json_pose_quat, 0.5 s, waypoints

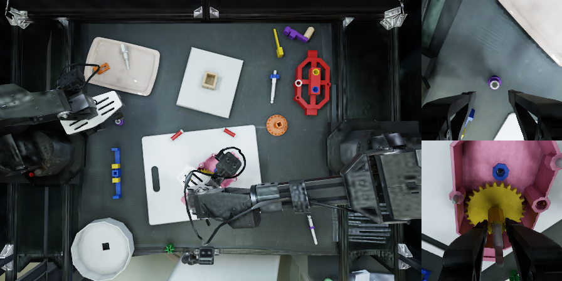R -95 6 62, 0 1 -100, -65 -76 -1, 21. L 91 275 59, 0 0 -100, 49 -87 0, 45. Camera 15 -8 701, 3 -1 -100, 0 -100 1
{"right": {"position": [-0.095, 0.006, 0.062], "rotation": [0.005, -0.937, 0.348, 0.003], "gripper": 0.021}, "left": {"position": [0.091, 0.275, 0.059], "rotation": [0.001, 0.967, 0.254, -0.002], "gripper": 0.045}}

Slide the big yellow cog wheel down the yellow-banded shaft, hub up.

{"right": {"position": [-0.097, 0.007, 0.059], "rotation": [0.008, -0.927, 0.376, 0.005], "gripper": 0.000}, "left": {"gripper": 0.046}}
